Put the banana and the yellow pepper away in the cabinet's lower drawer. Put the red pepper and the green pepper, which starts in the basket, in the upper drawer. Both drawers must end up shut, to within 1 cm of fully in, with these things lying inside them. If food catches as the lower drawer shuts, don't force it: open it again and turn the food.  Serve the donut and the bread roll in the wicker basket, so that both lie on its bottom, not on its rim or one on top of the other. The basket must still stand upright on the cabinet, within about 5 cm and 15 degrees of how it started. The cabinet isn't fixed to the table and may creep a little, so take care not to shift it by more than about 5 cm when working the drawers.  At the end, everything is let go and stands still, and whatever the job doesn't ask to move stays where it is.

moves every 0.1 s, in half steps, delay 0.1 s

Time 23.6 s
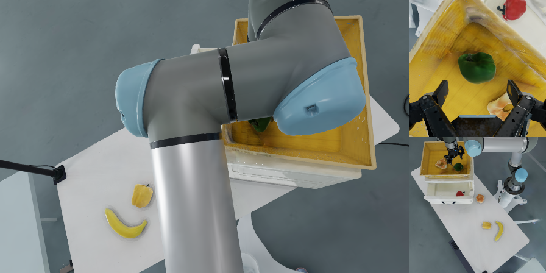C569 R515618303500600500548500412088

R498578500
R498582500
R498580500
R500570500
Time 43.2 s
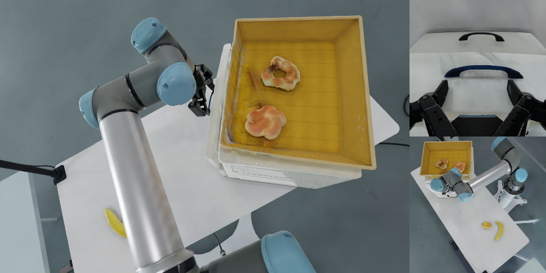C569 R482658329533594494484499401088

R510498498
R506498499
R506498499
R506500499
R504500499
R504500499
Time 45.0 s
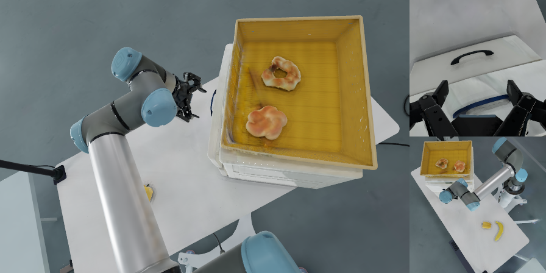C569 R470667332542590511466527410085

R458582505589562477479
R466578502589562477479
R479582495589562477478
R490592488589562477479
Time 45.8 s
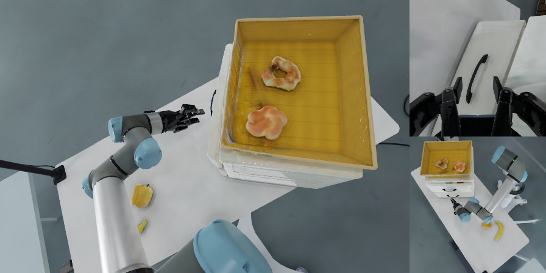C569 R467687331572559537446581478045

R562554494548532486488
R570552506531520491489
R567546515517510495500
R564542520508506497500
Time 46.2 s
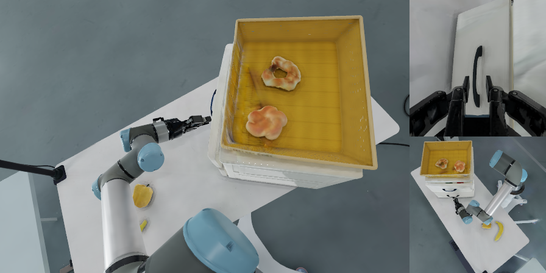C569 R474693330581545537450586505028

R552534520
R543528517
R528520511500500500472
R517514507500500500472
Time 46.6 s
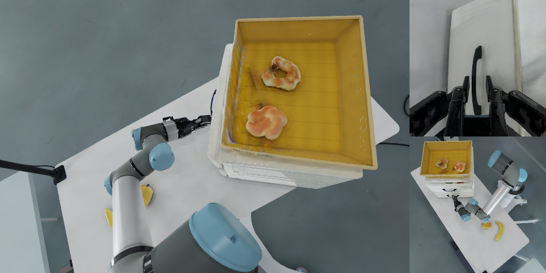C569 R481697332582543536451587508028

R509510505500500500472
R504506501
R502504502500500500487
R500502502500500500491
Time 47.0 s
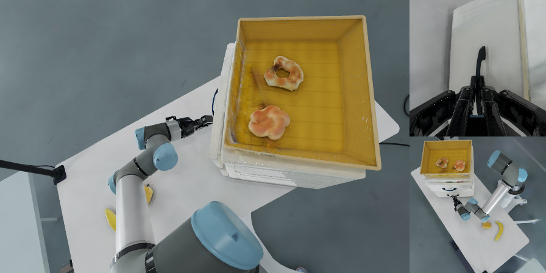C569 R482699333582543536451587508008

R500502502500500500491
R498502502500500500491
R485502505
R469502507
R429500514
R390498521
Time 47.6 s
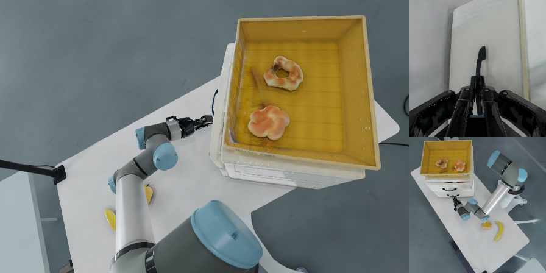C569 R482699333583543536451587508008

R356498526
R335498530
R323500532
R317500531
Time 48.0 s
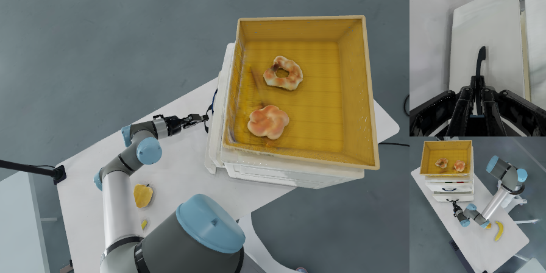C569 R467699336583543536451587508008

R315500531
R312500530
R324500528
R338500525
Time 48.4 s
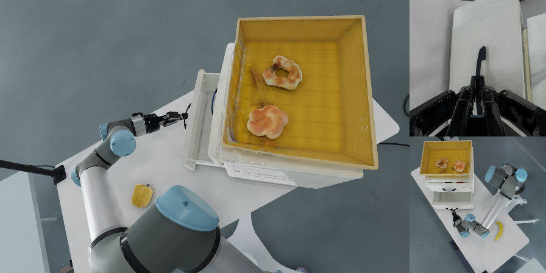C569 R446699340583543536451587508008

R369500520
R399500515
R433500509
R456500505
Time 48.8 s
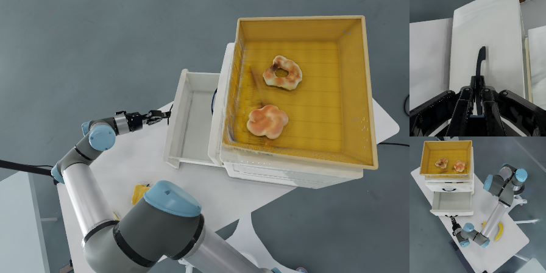C569 R430699342583543536451587508008

R474502502502498500520
R484502501502498500520
R490502500502498500519
R492500499500500500520
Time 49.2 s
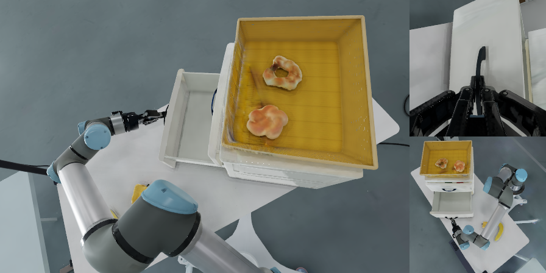C569 R427699343583543536451587508014

R494502499500500500508
R494502499
R494504499
R496504499
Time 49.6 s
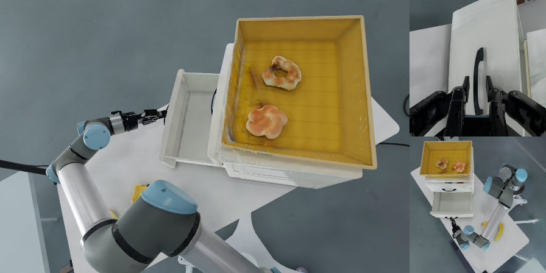C569 R426698343583543537451587508028

R496504499
R496504499
R496504499
R496504499
R496504499
R495504497
R496502499
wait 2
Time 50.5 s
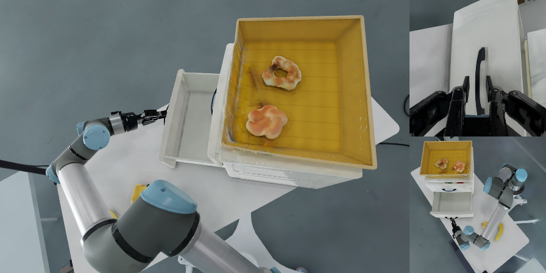C569 R426699343583543537451587508028

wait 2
R489494494
R478488488
R457482463503500506500
R441476439506500511500
R436484395513500526511
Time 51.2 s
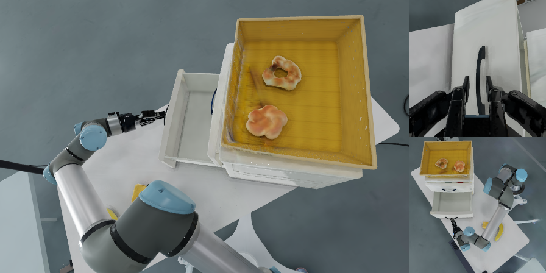C569 R423698341582543537451587509028

R436488359519500539511
R438498326523500551520
R442506303526500558519
R444510288529500564518
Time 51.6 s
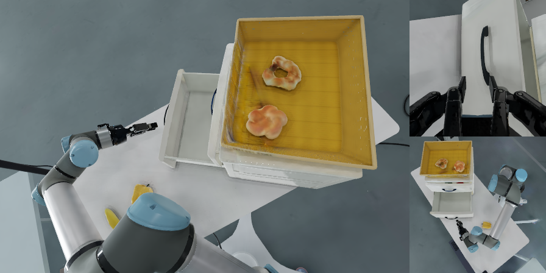C569 R415697326576552540439578514039

R445512280529500566517
R446514278530500568518
R446514276530500568517
R446514276530500570518
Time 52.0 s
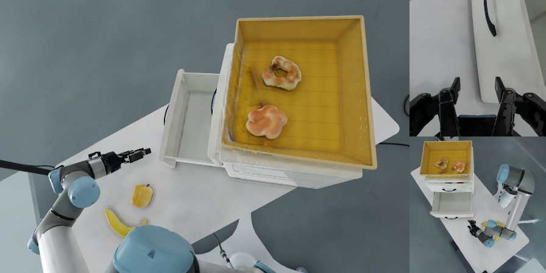C569 R408698300560564547421557522056

R446514276530500570517
R449514281529500566523
R450514289529502564523
R457512315526502557514
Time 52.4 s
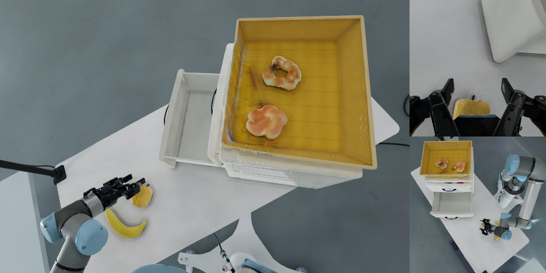C569 R400700274541572556409530528074

R463510338522502549514
R473506377517500538500
R481504410513500528500
R488500443507500519500
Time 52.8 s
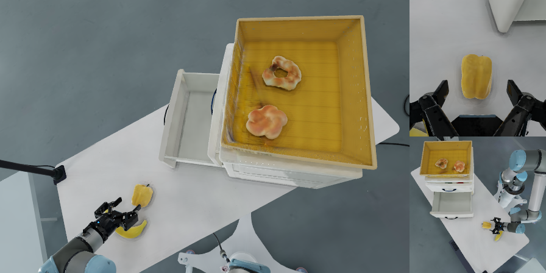C569 R396702254526573563405507530088

R495500468504500512500
R497498484503500508500
R501498492
hold
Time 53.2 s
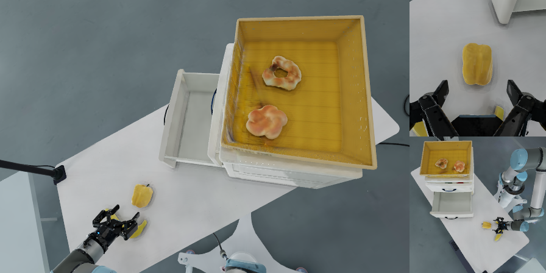C569 R394702248521573565405501530088

hold
hold
hold
hold
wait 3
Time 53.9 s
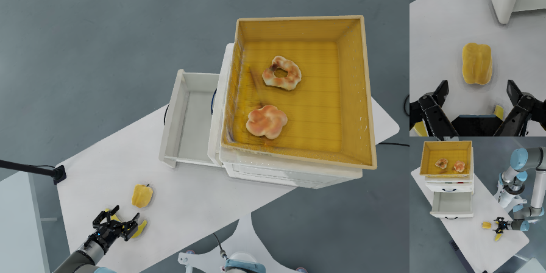C569 R395702248520573565405500530088

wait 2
R501510508
R505518515
R510540535
R517560554
R520568559
R522570561
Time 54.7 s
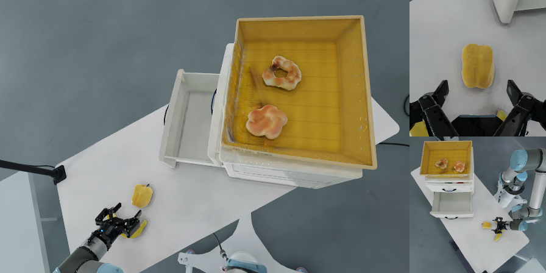C569 R395705251520573565405499530088

R521562555
R518556550
R515546540
R514538534
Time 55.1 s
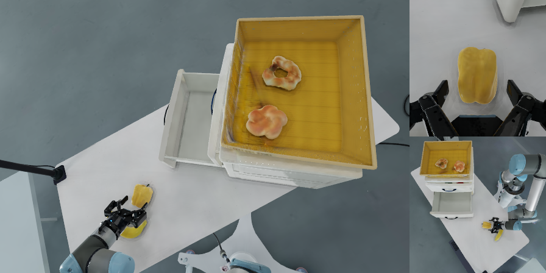C569 R397713258520573565405499530088

R510528523
R507518515
R506512509500500498460
R503508506500500498460
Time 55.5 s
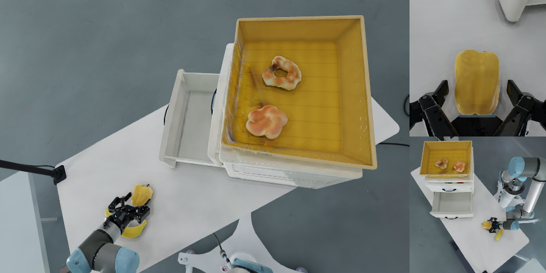C569 R398716261520573565405499530088

R503504504500500498460
R502504502
R500502502500500500460
R502502502500500500460
